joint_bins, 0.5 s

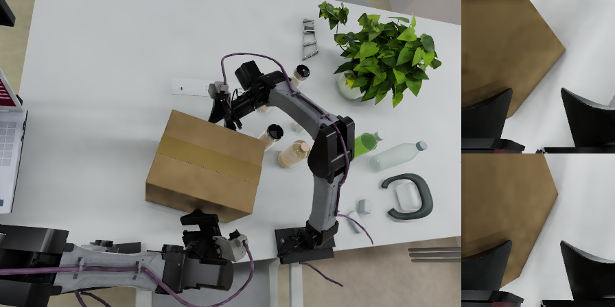R joints 24 131 106 -62 -60 -58, 339 -9 96, -33 80 -50, 91 12 -41, 85. L joints -101 70 32 -15 -43 -6, 62 41 88, 58 -56 -59, -81 -33 -48, 86. Camera 2 196 852, 32 -30 -90, -10 -95 28

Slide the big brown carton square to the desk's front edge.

144 115 100 114 129 96 254 91 202 195 66 99 50 255
